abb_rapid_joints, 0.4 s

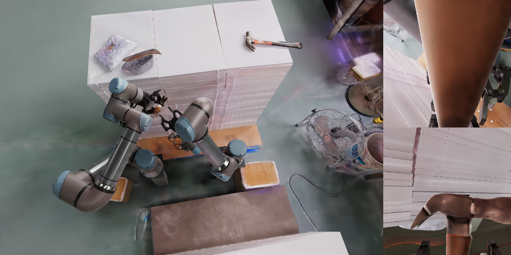R joints 138 -55 141 -293 -98 336, 237 130 978, 69 56 45, -46 83 -32, 63. L joints 57 -133 119 -95 -114 -77, 241 151 1027, 4 -50 -86, -65 64 -41, 33. Camera -340 44 2097, 38 -5 -92, -12 -99 0
T_ROB_R: MoveAbsJ [137.6,-54.8,141.4,-293.1,-97.6,335.9], vmax, fine, tool0;
T_ROB_R: g_MoveTo 62.7;
T_ROB_L: MoveAbsJ [57.5,-132.5,118.5,-95.5,-114.2,-77.1], vmax, fine, tool0;
T_ROB_L: g_MoveTo 32.9;

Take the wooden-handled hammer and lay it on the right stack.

T_ROB_R: MoveAbsJ [122.8,-53.9,143.9,-317.0,-82.8,324.0], vmax, fine, tool0;
T_ROB_R: g_MoveTo 62.2;
T_ROB_L: g_MoveTo 0.0;
